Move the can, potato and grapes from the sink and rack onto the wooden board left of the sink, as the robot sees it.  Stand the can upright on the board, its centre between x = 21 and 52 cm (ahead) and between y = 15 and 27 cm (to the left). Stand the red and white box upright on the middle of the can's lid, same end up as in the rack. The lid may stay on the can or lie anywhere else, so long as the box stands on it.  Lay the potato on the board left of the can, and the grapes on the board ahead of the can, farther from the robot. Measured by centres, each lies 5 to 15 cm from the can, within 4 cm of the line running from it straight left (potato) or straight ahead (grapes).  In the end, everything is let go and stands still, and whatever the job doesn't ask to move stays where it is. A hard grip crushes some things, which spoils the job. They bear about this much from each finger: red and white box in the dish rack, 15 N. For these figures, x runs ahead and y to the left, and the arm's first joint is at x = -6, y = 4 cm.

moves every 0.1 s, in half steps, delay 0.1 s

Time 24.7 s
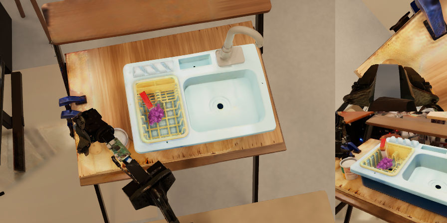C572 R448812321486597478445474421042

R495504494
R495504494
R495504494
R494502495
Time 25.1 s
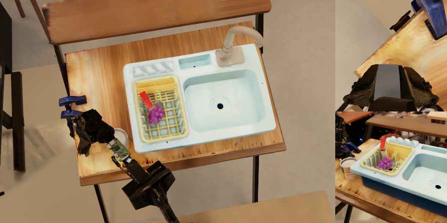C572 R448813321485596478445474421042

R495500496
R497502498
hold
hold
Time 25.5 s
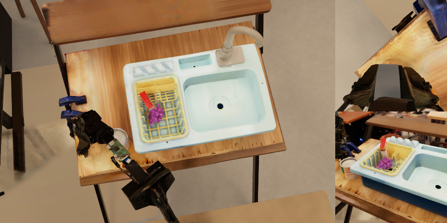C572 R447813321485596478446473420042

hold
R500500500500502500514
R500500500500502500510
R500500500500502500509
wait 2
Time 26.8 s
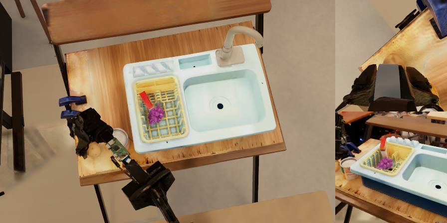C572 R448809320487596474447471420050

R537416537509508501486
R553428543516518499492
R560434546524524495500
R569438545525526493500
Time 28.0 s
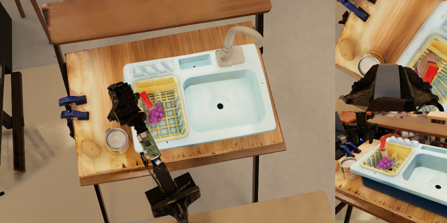C572 R476786338493600503423497436037

R550474524514516498500
R544474522515516496500
R539476518515516496500
R534476515514514498500
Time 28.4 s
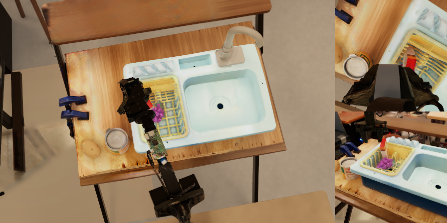C572 R482785342496599509419502442037

R531478512511512498500
R526480509510510497500
R524488508511512495500
R521494505512512497500
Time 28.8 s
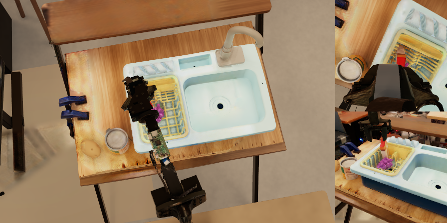C572 R486784344498599514416506447037

R521496505512512497500
R516490505511510498500
R513484502508506499500
R512482501506504499500
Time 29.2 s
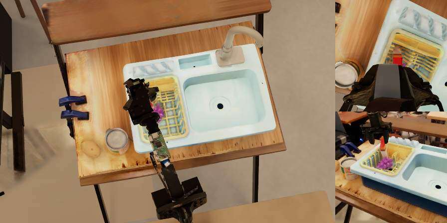C572 R487786345501598518413510451037

R510482503506504499500
R510484503504504501500
R510484503506504499500
R509486501
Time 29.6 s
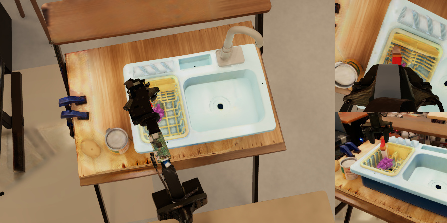C572 R487785345501598519413510452037

R507492500
R504496501
R504500501
hold
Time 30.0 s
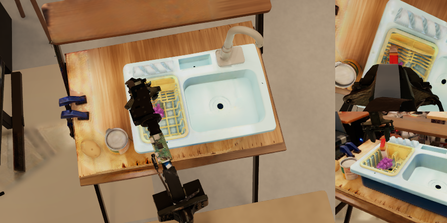C572 R488784345501598520413511453037

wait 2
R502512504
R501524508499500502500
R501532508
R503538507
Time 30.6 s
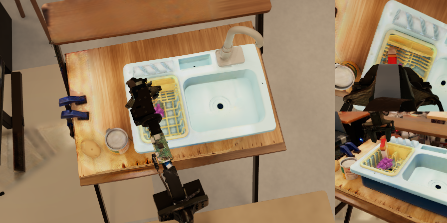C572 R489784346501597523412512453037

R501538506
R499540504494500498500
R499536504493500500500
R499530502493500500500
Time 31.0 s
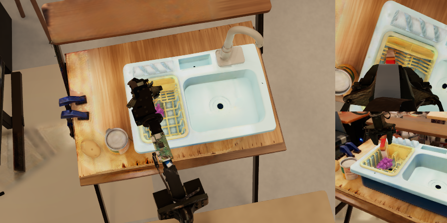C572 R489787347501597524412512454037

R499526502
R499526502
R498524499496498499472
R498520499496498499472
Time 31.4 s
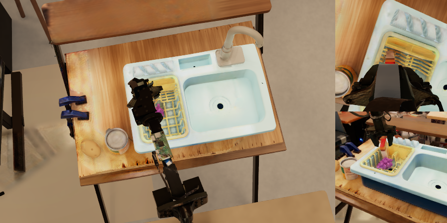C572 R489789348501597524412512454031

R498520499494500501484
R498518499
R498516499
R500514500
R500512500
R500498500
R500482500
R497464500
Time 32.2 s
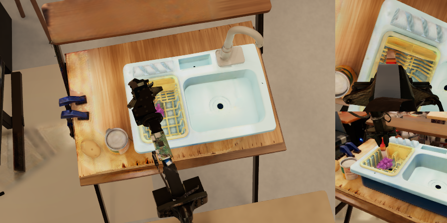C572 R489789348501597523412512454010

R497448498500498500500
R493438500
R492436497
R492442497504496501500
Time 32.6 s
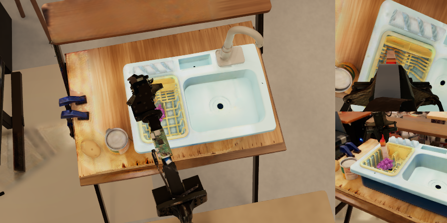C572 R490784348502598520412511455010

R491452496504496501500
R492466497
R492474497506496502500
R494478495
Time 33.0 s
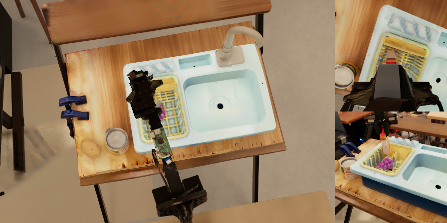C572 R490780348502598520411511455009

R494480495
R495480496
R495480496
R496482495
R497484498
R500488497
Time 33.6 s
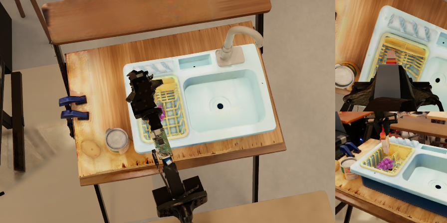C572 R490779348502598521412512455009

R498494499
hold
hold
hold
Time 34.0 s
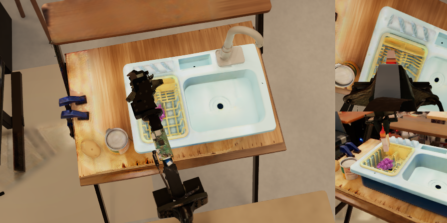C572 R490778348502598521412512455009

hold
R495498496496516502500
R493496493494530505500
R483498485494538505500
R476502478492538504500
R465504470492536504500
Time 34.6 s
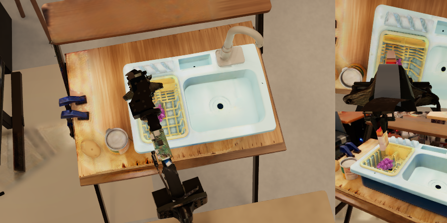C572 R489776345503598518404507473009

R457502461491534506500
R451504452491532506500
R449502448494532505500
R452506450492532504500
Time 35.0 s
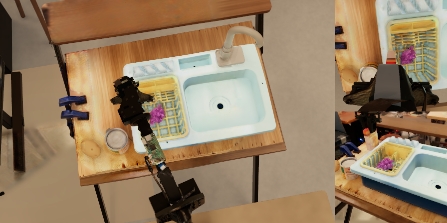C572 R481776339503599513400503499009

R457506454492532504500
R461512459491534506500
R465514463491534506500
R472518467489536505500
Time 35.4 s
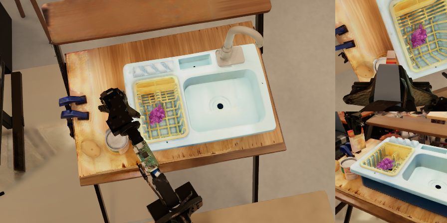C572 R474777331501600508403500524009

R475522470490536503500
R480526476493522503500
R486528482496508502500
R488526486499506502500
